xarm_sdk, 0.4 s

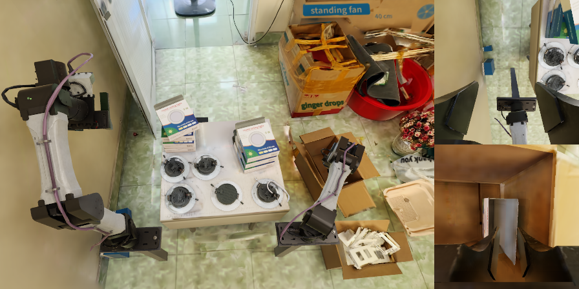R 331 -641 -352, -6 -68 -73, -91 -26 32, 27. L 280 359 305, 49 0 -87, 0 -100 0, 87. Camera -165 -12 962, 49 1 -87, -3 -100 -2
right.set_servo_cartesian([331.1, -640.7, -351.6, 156.0, -37.2, -59.0])
right.set_gripper_position(263)
left.set_servo_cartesian([279.7, 359.0, 305.3, -179.7, -29.1, 0.0])
left.set_gripper_position(850)

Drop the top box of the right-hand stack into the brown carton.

right.set_servo_cartesian([333.9, -633.2, -302.0, 156.0, -35.8, -56.8])
right.set_gripper_position(267)
left.set_servo_cartesian([279.6, 358.9, 305.3, -179.7, -29.1, 0.0])
